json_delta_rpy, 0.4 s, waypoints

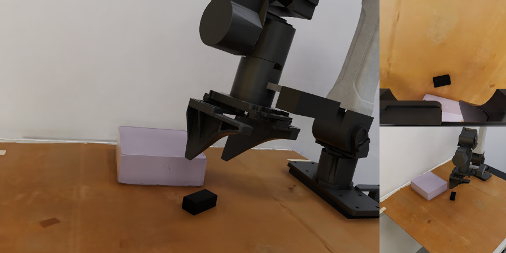R 263 38 86, 15 5 -99, 91 39 16, 73. Camera 448 497 257, -30 -92 -27, -95 27 14

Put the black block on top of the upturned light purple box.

{"arm": {"position": {"x": 7.1, "y": 8.2, "z": -69.4}, "rotation": {"roll": -3.2, "pitch": 9.6, "yaw": 7.8}, "grip": 1.00}}
